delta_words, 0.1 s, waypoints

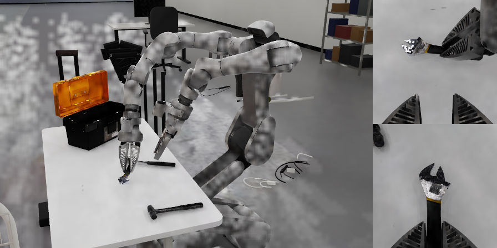R -240 753 1514, -5 90 -43, -100 -1 8, 21. L -116 671 1494, -44 90 -1, -7 -2 100, 44. Base. Camera 824, 0 34 94, 100 0 0

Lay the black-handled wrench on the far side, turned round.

R right 5 up 11 away 28 ccw 2 tipleft 1 close 21 L left 14 away 20 cw 8 tipleft 3 B499499499
